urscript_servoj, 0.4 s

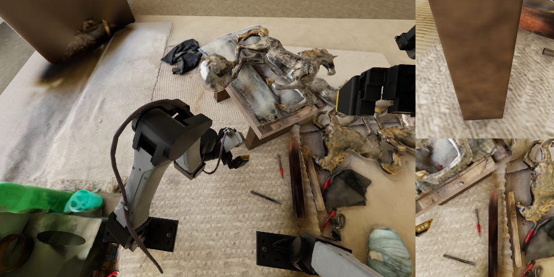R joints -12 77 97 -84 -5 -11, 274 -260 437, 44 1 -90, 1 -100 -1, 94. L joints -31 139 37 76 29 12, 325 -66 83, 44 -82 -38, -88 -48 2, 94. Camera 61 1 696, 42 9 -90, 12 -99 -5
servoj([-0.2077, 1.3443, 1.6933, -1.4693, -0.0955, -0.1869]) # right
rq_move(0) # right
servoj([-0.5385, 2.4175, 0.6427, 1.3275, 0.4975, 0.2026]) # left
rq_move(0) # left

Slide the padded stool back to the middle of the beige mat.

servoj([-0.5716, 2.5222, 0.7531, 1.3991, 0.4803, 0.1502]) # left
